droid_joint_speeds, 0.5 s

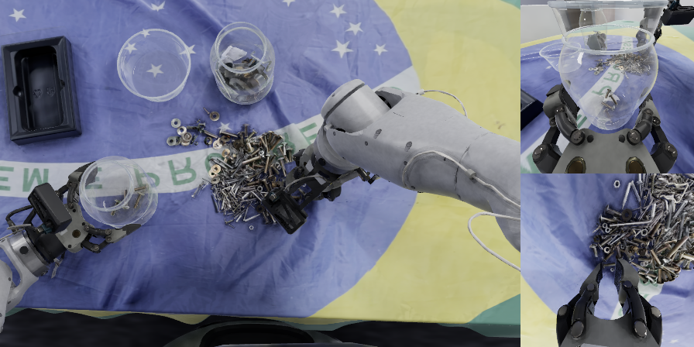R joints 2 -77 -46 -66 -62 -46 -10, 380 -66 13, -24 26 -94, 74 67 0, 21. L joints 91 -56 -74 -67 91 -40 48, 358 236 61, 61 -78 -10, -79 -61 0, 108. Camera 216 6 1050, 18 0 -98, 2 -100 0

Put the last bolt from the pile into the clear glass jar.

[0.23, 0.04, -0.06, -0.22, 0.16, -0.01, 0.06, 1.00, 0.00, 0.00, 0.00, 0.00, 0.00, 0.00, 0.00, 0.25]
